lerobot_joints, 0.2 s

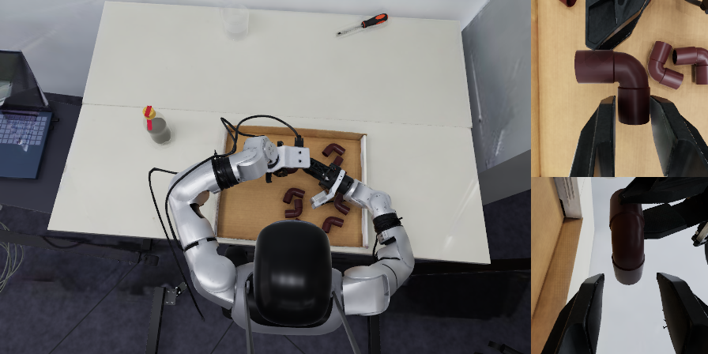R joints -28 -39 25 20 -64 -46 -26, 318 -40 117, 45 89 4, -12 1 99, 35. L joints -88 42 -65 -6 -36 64 -50, 296 7 119, 9 -40 -91, -100 -3 -9, 22. Camera -24 53 1003, 32 0 -95, 5 -100 2
{"right_j1.pos": -28.4, "right_j2.pos": -38.7, "right_j3.pos": 24.8, "right_j4.pos": 19.6, "right_j5.pos": -64.5, "right_j6.pos": -45.8, "right_j7.pos": -26.5, "right_grip.pos": 43, "left_j1.pos": -88.0, "left_j2.pos": 41.7, "left_j3.pos": -64.8, "left_j4.pos": -6.4, "left_j5.pos": -36.2, "left_j6.pos": 64.3, "left_j7.pos": -50.2, "left_grip.pos": 27}

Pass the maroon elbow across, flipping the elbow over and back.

{"right_j1.pos": -31.5, "right_j2.pos": -35.5, "right_j3.pos": 26.2, "right_j4.pos": 21.9, "right_j5.pos": -64.9, "right_j6.pos": -44.3, "right_j7.pos": -24.8, "right_grip.pos": 44, "left_j1.pos": -88.0, "left_j2.pos": 41.7, "left_j3.pos": -64.8, "left_j4.pos": -6.4, "left_j5.pos": -36.1, "left_j6.pos": 64.2, "left_j7.pos": -50.2, "left_grip.pos": 12}
